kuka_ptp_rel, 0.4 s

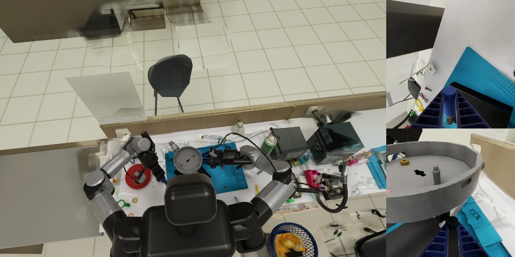R joints -60 -67 85 -83 -9 -43 -38, 410 -90 130, 22 94 -27, 97 -23 0, 15. L joints -69 52 -61 -80 118 93 -74, 278 105 138, -58 -32 -75, 64 40 -66, 18. Camera -83 -35 1323, 50 -3 -86, -11 -99 -2

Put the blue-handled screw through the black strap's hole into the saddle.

R: GRIP(0.0)
L: PTP_REL {A1 -2.53, A2 -2.33, A3 -2.15, A4 7.07, A5 3.15, A6 1.26, A7 3.00}
L: GRIP(0.0)
